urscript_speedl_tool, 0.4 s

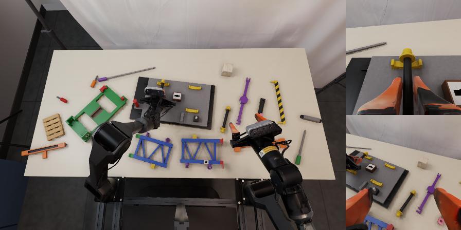R 227 690 214, -23 49 84, 96 -4 28, 91. L -85 912 437, 13 50 86, 99 0 -15, 13. Camera 980, -3 94 33, 100 3 0

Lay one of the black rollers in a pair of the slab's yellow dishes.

speedl(in_tool([0.000, 0.000, 0.000, 0.00, 0.00, 0.00]), a=5) # right
rq_move(24) # right
speedl(in_tool([-0.011, 0.007, 0.010, -0.01, -0.16, 0.01]), a=5) # left
rq_move(255) # left
